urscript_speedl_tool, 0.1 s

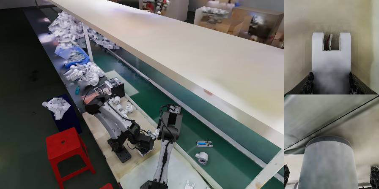R 116 896 710, -49 87 2, -7 -1 -100, 93. L 24 905 593, 34 89 29, 61 2 -79, 40. Camera 931, 0 61 79, 100 0 0

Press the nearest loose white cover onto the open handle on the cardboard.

speedl(in_tool([0.000, 0.000, 0.000, 0.00, 0.00, 0.00]), a=5) # right
rq_move(1) # right
speedl(in_tool([0.000, 0.000, 0.000, -0.03, 0.01, -0.01]), a=5) # left
rq_move(255) # left
